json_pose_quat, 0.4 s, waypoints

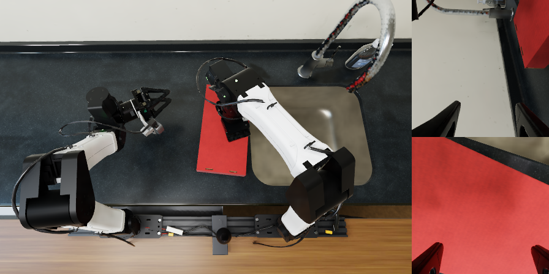R 312 -70 120, 0 -1 -100, -95 -31 0, 73. L 391 129 160, 45 -89 -11, -1 11 -99, 50. Camera 90 1 780, 26 1 -96, 0 -100 -1
{"right": {"position": [0.312, -0.070, 0.120], "rotation": [0.004, 0.809, -0.588, 0.003], "gripper": 0.073}, "left": {"position": [0.391, 0.129, 0.160], "rotation": [0.168, -0.159, 0.726, -0.647], "gripper": 0.050}}

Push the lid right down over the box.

{"right": {"position": [0.290, -0.130, 0.162], "rotation": [-0.028, 0.843, -0.536, 0.031], "gripper": 0.077}, "left": {"position": [0.406, 0.172, 0.188], "rotation": [0.197, -0.208, 0.710, -0.644]}}
